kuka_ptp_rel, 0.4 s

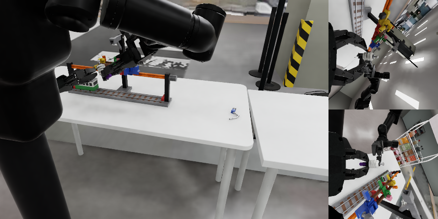R joints -53 -55 69 -106 -65 38 29, 444 -36 185, 11 80 -59, 90 -33 -28, 17. L joints -11 40 -59 -91 79 -23 -32, 440 12 193, 56 -80 22, -72 -34 60, 52. Camera -420 -484 559, 84 19 -50, 22 -98 1

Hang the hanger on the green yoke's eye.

R: GRIP(0.0)
L: PTP_REL {A1 -1.32, A2 -1.63, A3 -0.24, A4 0.89, A5 -0.29, A6 0.84, A7 0.96}
L: GRIP(51.6)
